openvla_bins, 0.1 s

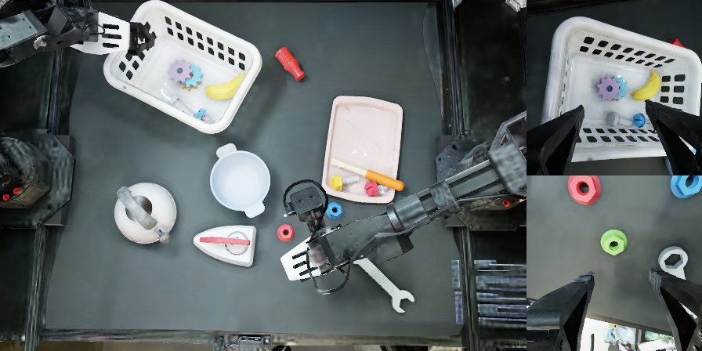R 109 157 915, 0 22 98, 92 -37 8, 55. L -234 -247 891, 45 -22 86, 89 20 -42, 61. Camera 998, -1 -21 -98

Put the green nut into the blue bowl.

127 127 128 128 129 128 234 121 124 127 126 123 123 255
